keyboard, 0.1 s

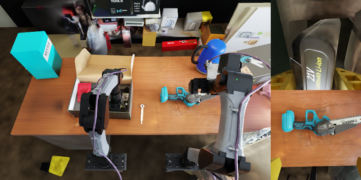R 292 618 358, 0 89 45, 100 2 -2, 93. L -125 847 365, -1 96 -27, 5 27 96, 41. Camera 923, -2 87 49, 100 2 0

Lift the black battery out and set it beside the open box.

L> w1 x14
